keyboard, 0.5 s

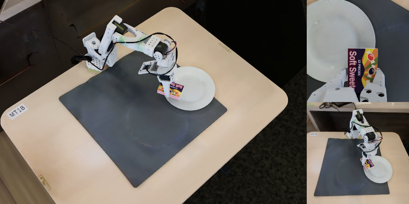R 52 871 562, 22 97 -12, -36 -3 -93, 42. Camera 938, 0 86 50, 100 0 0

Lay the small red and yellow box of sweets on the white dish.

> d45 f21 w29 q10 j1 x42
